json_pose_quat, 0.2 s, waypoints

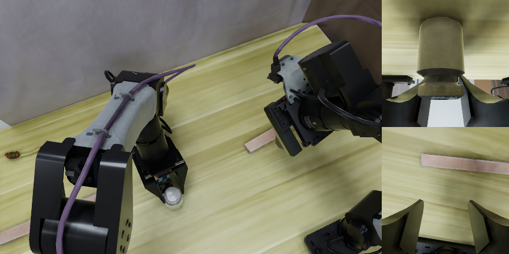R 218 -212 122, 47 10 -88, 21 -98 1, 64. L 227 51 41, -40 -1 -92, 3 -100 0, 38. Camera 56 80 702, 40 -18 -90, -41 -91 0
{"right": {"position": [0.218, -0.212, 0.122], "rotation": [0.023, -0.963, -0.104, -0.249], "gripper": 0.064}, "left": {"position": [0.227, 0.051, 0.041], "rotation": [0.001, 0.979, 0.013, -0.205], "gripper": 0.038}}

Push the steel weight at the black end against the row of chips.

{"left": {"position": [0.226, 0.055, 0.041], "rotation": [-0.004, 0.978, 0.011, -0.209], "gripper": 0.024}}
